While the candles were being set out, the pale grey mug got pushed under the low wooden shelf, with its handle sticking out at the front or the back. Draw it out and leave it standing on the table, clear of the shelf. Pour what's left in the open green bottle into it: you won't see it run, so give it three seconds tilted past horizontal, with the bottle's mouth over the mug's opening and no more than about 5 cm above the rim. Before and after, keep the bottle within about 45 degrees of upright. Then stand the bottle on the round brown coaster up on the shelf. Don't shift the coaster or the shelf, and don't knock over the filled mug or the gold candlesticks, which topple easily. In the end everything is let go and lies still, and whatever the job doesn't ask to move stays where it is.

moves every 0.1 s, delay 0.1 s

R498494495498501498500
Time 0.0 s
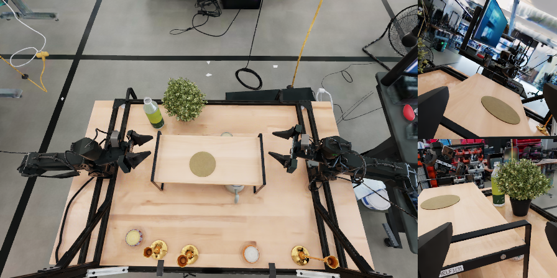C566 R556681330405505529530507595080 L451674325597485519510453412080

R496488490497501495500
R493484484496502493493
R491485481495503492493
R487488475494504491493
R485490473494505490500
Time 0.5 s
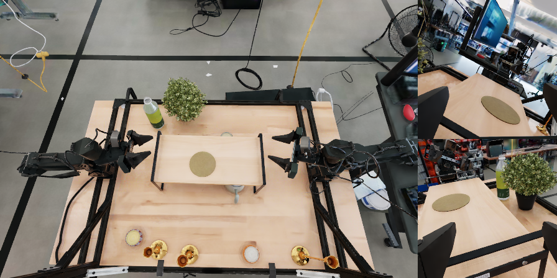C566 R553675322406516531532510594073 L451674325597485519510453412080

R489494480496503494500
R489497480496504494500
R485500474496505492500
R487496475496505495500
R487501475497505495493
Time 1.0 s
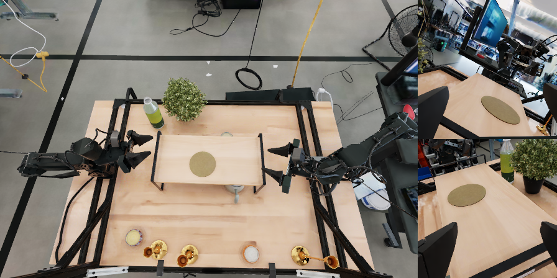C566 R546673309412532535541512591071 L451674325597485519510453412080

R485502471497506494493
R486502473497506495500
R486503473497506495500
R485506471498506495500
R487505474498506496500
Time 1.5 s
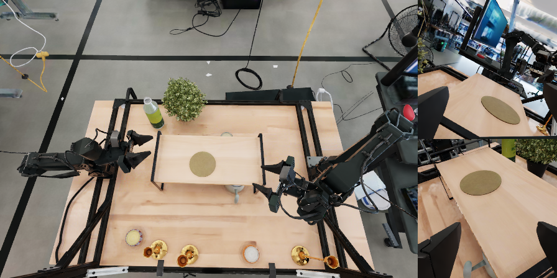C566 R539675296419542542550511586065 L451674325597485519510453412080

R488509475498507496493
R487513472497508496493
R489512475497507497500
R491519481498507496500
R493527483498509496500
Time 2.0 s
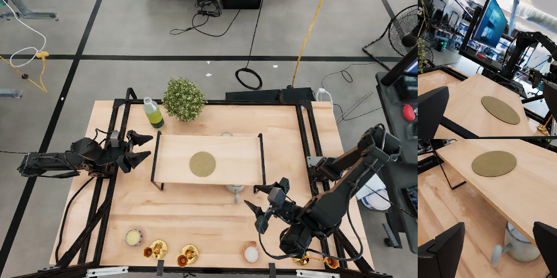C566 R533680283428549550562511578058 L451674325597485519510453412080

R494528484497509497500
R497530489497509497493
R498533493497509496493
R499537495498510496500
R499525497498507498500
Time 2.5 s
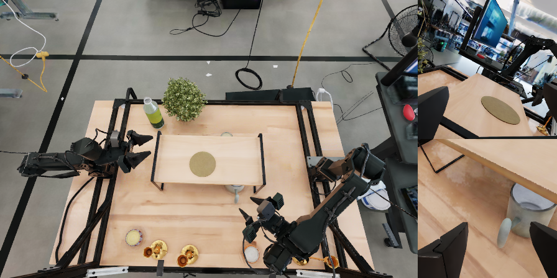C566 R531696277440555559574510566052 L451674325597485519510453412080

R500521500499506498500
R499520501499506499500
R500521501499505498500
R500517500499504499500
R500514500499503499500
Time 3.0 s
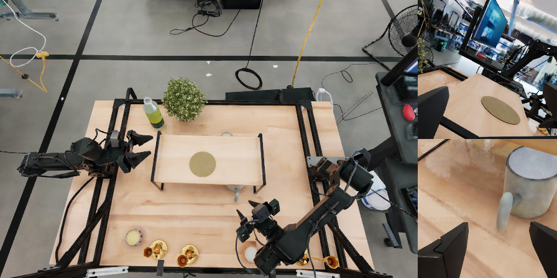C566 R531707277448558563581509558052 L451674325597485519510453412080

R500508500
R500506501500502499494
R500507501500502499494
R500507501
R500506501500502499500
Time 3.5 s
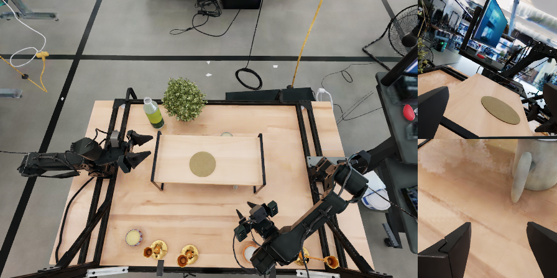C566 R531711277451559564583509554047 L451674325597485519510453412080

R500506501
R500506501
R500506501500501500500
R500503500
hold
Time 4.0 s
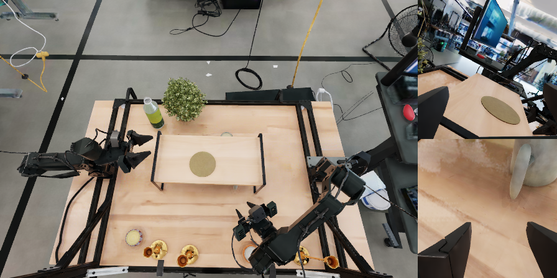C566 R531714277453559565585509553047 L451674325597485519510453412080

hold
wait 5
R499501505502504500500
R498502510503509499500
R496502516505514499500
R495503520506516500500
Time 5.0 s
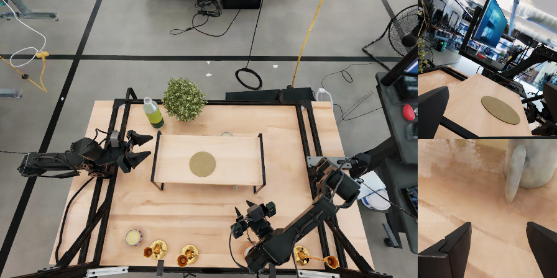C566 R530714280459558571589507545047 L451674325597485519510453412080

R495506526508516501500
R494507527508513501500
R496506520506509500500
R497505514505505501495
R497505513505503501495
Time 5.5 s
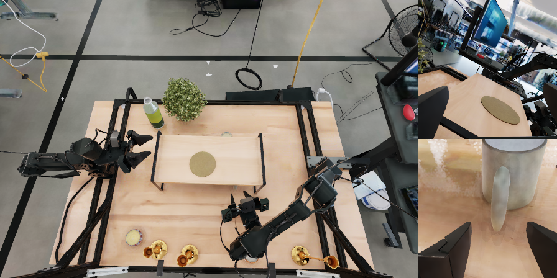C566 R528717291476548584597504525046 L451674325597485519510453412080

R498504512503502501500
R498503510502502501500
R498503508502501500500
R498503508503501500500
R499502505
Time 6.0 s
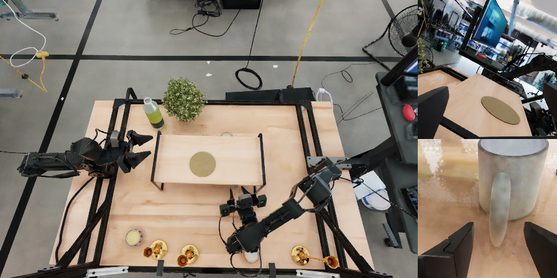C566 R527719296478543588597503523042 L451674325597485519510453412080

R499502504
R500502504501501501500
R499502504
R499502504502501500500
R499502505
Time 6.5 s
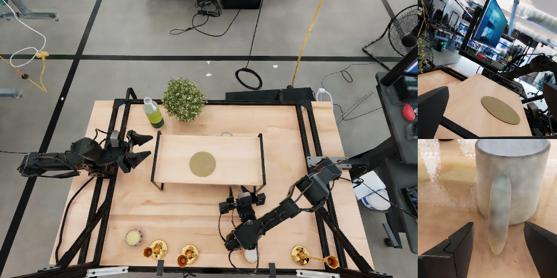C566 R527720299479541589598504521042 L451674325597485519510453412080

R499501503
R500500501500500501460
R500499501500500501460
R499499500500500500471
R499499500500500500485
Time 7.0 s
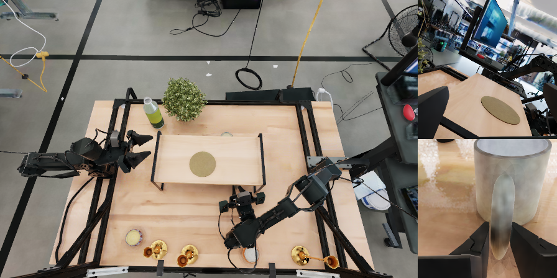C566 R527721300479540589598504521016 L451674325597485519510453412080

R499499500500500500484
R500500500500500500484
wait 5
R496498495500496500490
R491495490500492500490
R488495483500487500490
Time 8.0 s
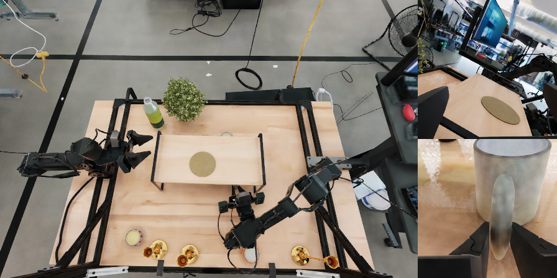C566 R526721299477540589597503524016 L451674325597485519510453412080

R487496479501484500490
R490498476501481500490
R494499477500480500490
R498500478500481500490
R501499480500482500490
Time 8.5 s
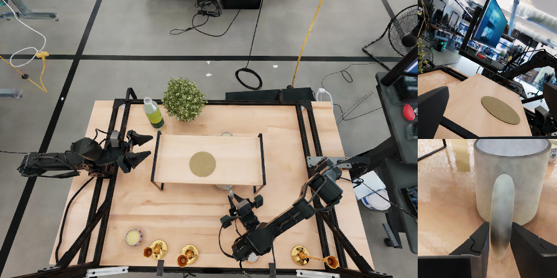C566 R521720288451540577585503552016 L451674325597485519510453412080

R503499482500483501490
R505499483500483500490
R506500483500483500490
R507499483501482500490
R509500483501481500490
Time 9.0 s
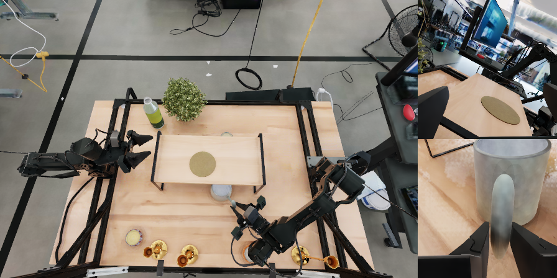C566 R523719279430541559565502576016 L451674325597485519510453412080

R511499483500481500490
R512499483500480500490
R513500483500480500490
R513501483500479500490
R513500483500479500490
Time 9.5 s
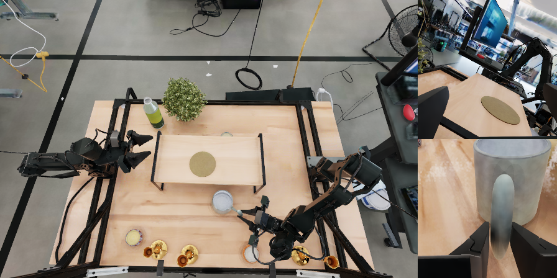C566 R529719270415541532535502593016 L451674325597485519510453412080

R513500484499480500490
R512500486500482500490
R509500490500487500490
R507501491500490500490
R505501492500491501490
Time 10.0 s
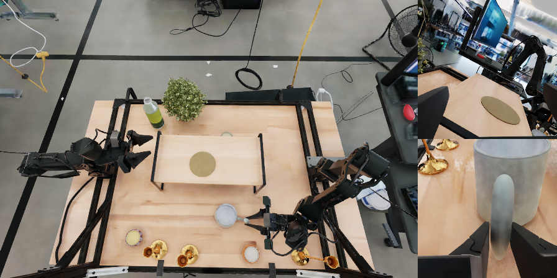C566 R535719264409542505507503600016 L451674325597485519510453412080

R505502494500492501490
R504501494500493500490
R503502496500495499490
R503502497500496500490
R504501496500495500490
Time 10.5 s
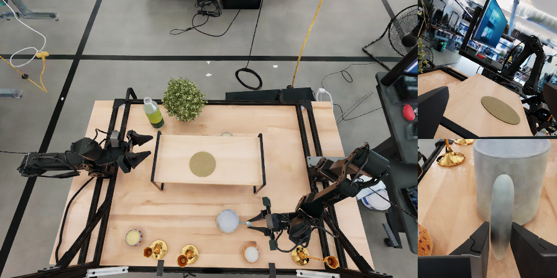C566 R537720261410542495495503600016 L451674325597485519510453412080

R503501496500495500490
R502501497500496500490
R502501498
hold
hold
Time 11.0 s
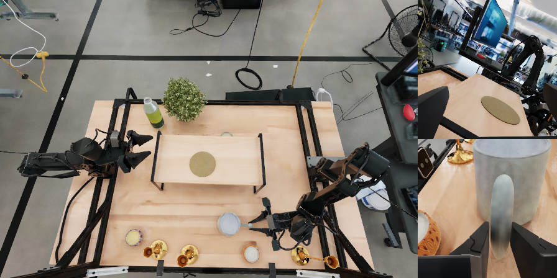C566 R538720260410542489489504599016 L451674325597485519510453412080

hold
R500500500500500500530
R500500500500500500530
R500499500500500500525
R500500500500500500507
hold
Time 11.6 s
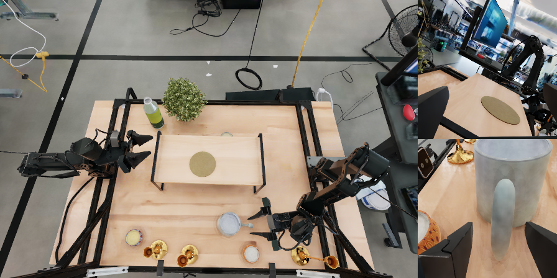C566 R538720260410542489489503599044 L451674325597485519510453412080

hold
hold
hold
R507496501
R514493503
R521484506
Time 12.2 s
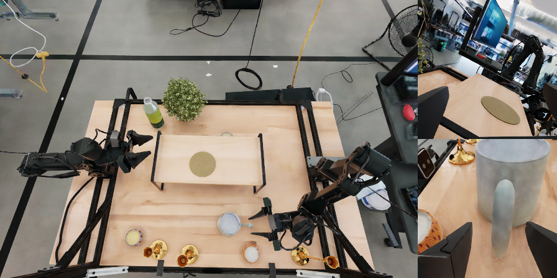C566 R540719260410542489489503599045 L451674325597485519510453412080

R525476509500499499500
R520468512501498499500
R514464514502497500500
R509460513503496500500
R506457510503496500500
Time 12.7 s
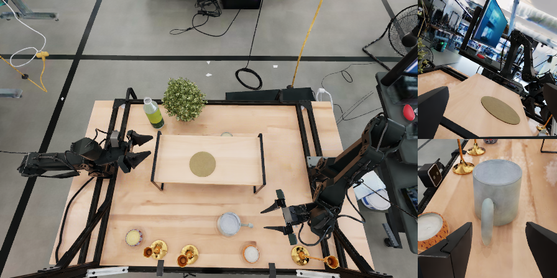C566 R548704265410542487486502599045 L451674325597485519510453412080

R505457508503496499500
R505458508503496499500
R504468507503497500500
R503476504
R501488502
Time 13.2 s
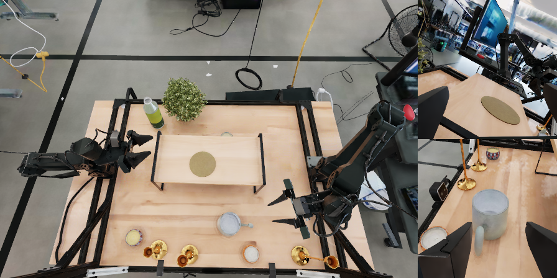C566 R550685268411544484480497598045 L451674325597485519510453412080

R500495501
hold
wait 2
L500498506502500501500
L499496511503499503500
L499495509503500503500
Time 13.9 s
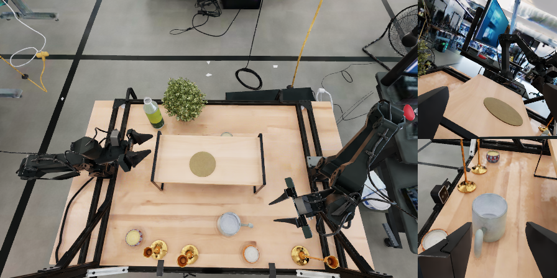C566 R551683269411543483480497598045 L451673327597486519511454412080

L499496509503500503500
L498498512504500504500
L498497512504500504500
L498498512504500504500
L497500513504500504500
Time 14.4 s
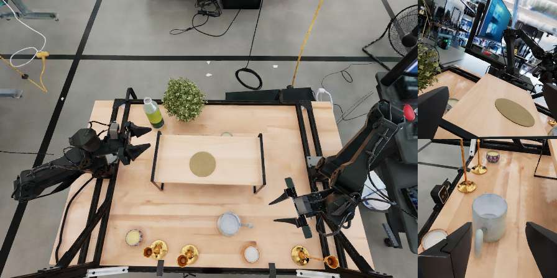C566 R551683269411543483480497598045 L450672333598491520514460409080

L496501514504500504500
L496502513504500504500
L496501512504501504500
L495503513503500504500
L496501509502501503500
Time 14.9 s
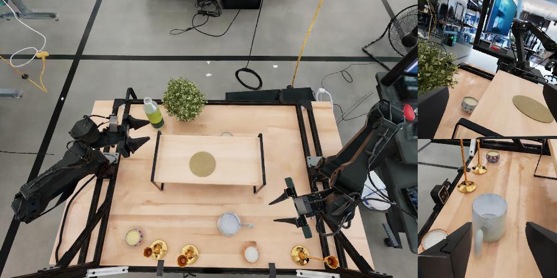C566 R551683269411543483480497598045 L448672339598496520517467407080

L496502509502500503500
L495503511503500503500
L493504512503500503500
L493503512503501503500
L496502507502501502500
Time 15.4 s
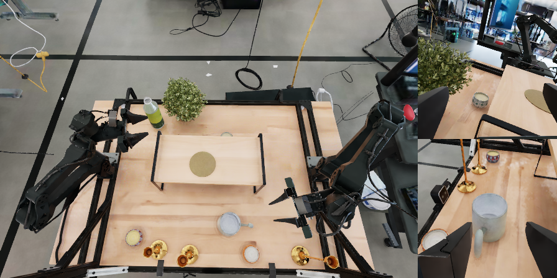C566 R551683269411543483480497598045 L445674345598501520519472406080

L495502507503500502500
L492504509503499503500
L490505511503500503500
L491504510503500502500
L491504510503500502500
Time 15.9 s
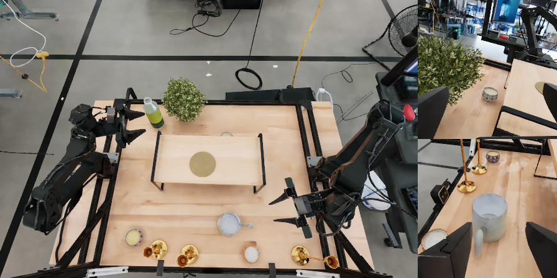C566 R551683269411543483480497598045 L441676350598504520520477405080

L494503507
L493503506502499501500
L491504507502498501500
L489506509502497501500
L489505507503498501500
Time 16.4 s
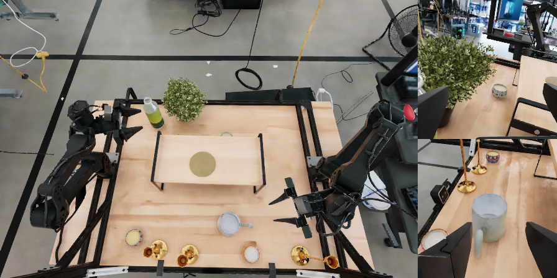C566 R551683269411543483480497598045 L437678354597505522523481405080

L489505507503497501500
L488505508503497502500
L492504506
L493504506502498501500
L493507508502498501500
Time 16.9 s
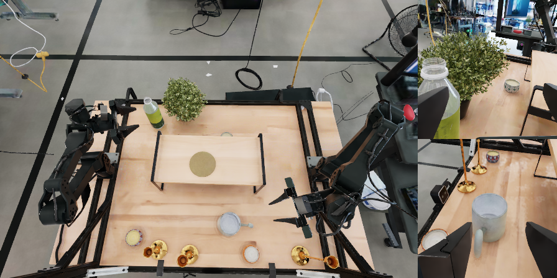C566 R551683269411543483480497598045 L432680357596507527528486405080

L492508510502497501500
L492508510503497502500
L492509509502497502500
L492509509503497502500
L493506507502497501500
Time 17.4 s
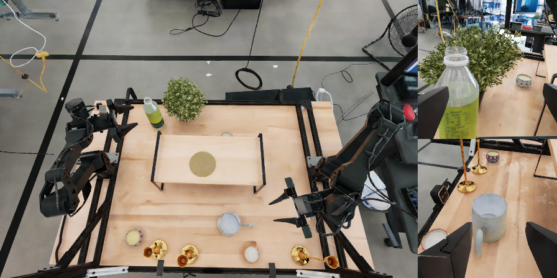C566 R551683269411543483480497598045 L428684362594508532533491406080

L496507506501498501500
L497508507501499502500
L497508507501499503500
L497507507501499502500
L498508506500499502500
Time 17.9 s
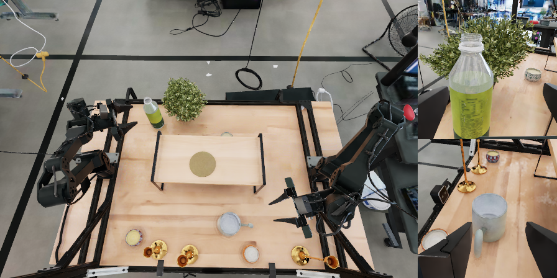C566 R551683269411543483480497598045 L426688365593511535536492407080

L498506506501499502500
L499506505
L498505504501499501500
L498505503
L499504503500499501500
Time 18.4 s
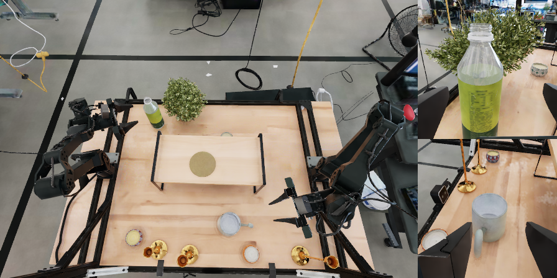C566 R551683269411543483480497598045 L425691368592512536537494407080

L499504504
L499504504501499501500
L499504503
L499504503500499502500
L499504503
